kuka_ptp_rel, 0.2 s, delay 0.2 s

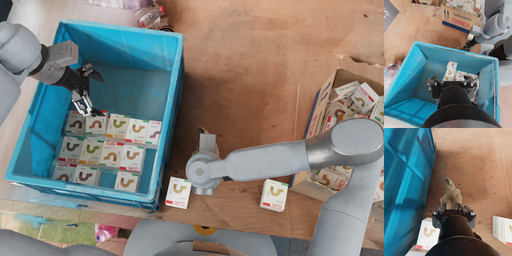R joints -153 -74 95 115 155 13 72, 380 20 58, 33 0 -94, 4 -100 1, 38. L joints 86 39 -43 -90 -64 13 71, 455 317 313, 8 -39 -92, -98 -21 0, 102. Camera 82 34 1177, 34 4 -94, 11 -99 0

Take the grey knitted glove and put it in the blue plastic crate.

R: PTP_REL {A1 1.49, A2 1.98, A3 0.06, A4 0.84, A5 -0.25, A6 -4.16, A7 -1.50}
R: GRIP(0.0)
L: PTP_REL {A1 0.45, A2 0.52, A3 -0.95, A4 -0.70, A5 -0.68, A6 0.26, A7 -0.83}
